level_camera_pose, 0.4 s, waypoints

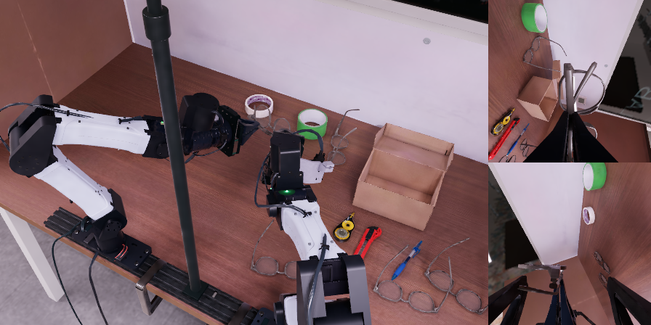R 81 767 792, 1 30 95, -19 93 -30, 76. L 22 759 859, 77 29 57, 16 -95 26, 4. Camera 1021, 0 72 70, 100 0 0
R520692448501530595481593470076 L505690465577529557516405526004

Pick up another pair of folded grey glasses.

R521691448503530595481594471076 L506695463576534555522406527000
